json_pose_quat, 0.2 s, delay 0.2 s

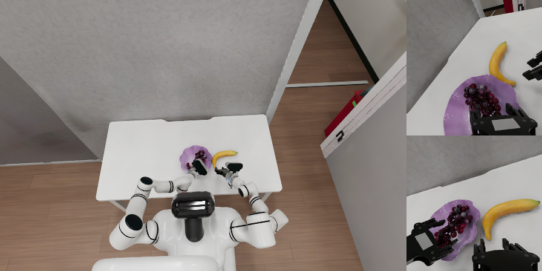R 425 -141 80, 64 35 -69, 12 -93 -36, 42. L 455 -13 88, 66 -25 -71, -69 -57 -44, 58. Camera -126 -43 1468, 50 0 -87, -2 -100 -1
{"right": {"position": [0.425, -0.141, 0.080], "rotation": [0.193, -0.919, 0.006, -0.344], "gripper": 0.042}, "left": {"position": [0.455, -0.013, 0.088], "rotation": [0.058, -0.802, 0.459, -0.378], "gripper": 0.058}}

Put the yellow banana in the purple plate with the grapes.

{"right": {"position": [0.428, -0.134, 0.065], "rotation": [0.151, -0.909, -0.055, -0.384], "gripper": 0.039}, "left": {"position": [0.434, 0.019, 0.118], "rotation": [0.058, -0.807, 0.455, -0.372], "gripper": 0.060}}
